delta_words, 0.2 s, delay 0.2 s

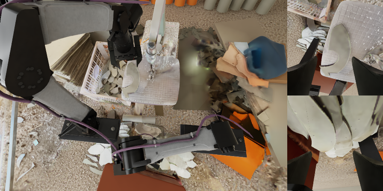R 60 920 1, 6 100 -1, 52 -2 86, 87. L -90 500 360, -3 97 24, 99 -1 14, 70. Camera 1063, -4 92 40, 100 5 0

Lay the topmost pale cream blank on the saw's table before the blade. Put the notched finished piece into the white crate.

R left 2 down 4 near 4 tipnear 1 ccw 1 L right 2 down 4 tipleft 1 close 1
